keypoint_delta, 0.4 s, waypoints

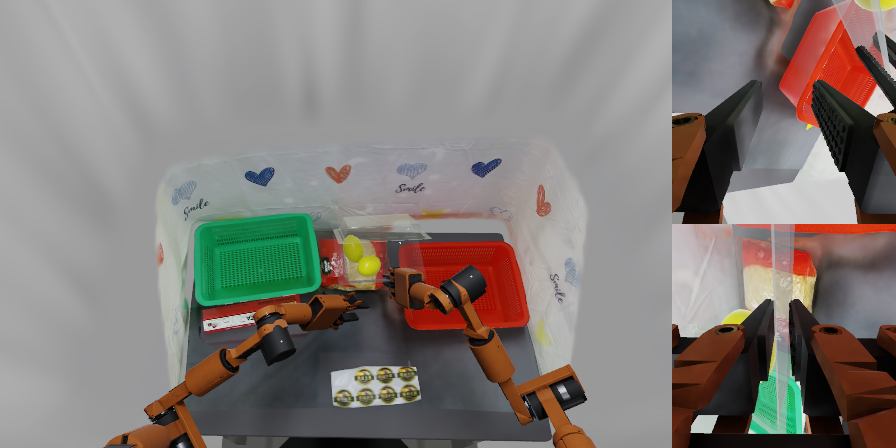R 153 1134 486, -19 84 50, 6 52 -85, 9. L 75 1141 404, 61 74 29, 58 -66 48, 35. Camera 1330, 1 87 50, 100 -2 0

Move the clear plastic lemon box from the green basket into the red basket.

R565497492502506491501500498 L542549506545465429534485470
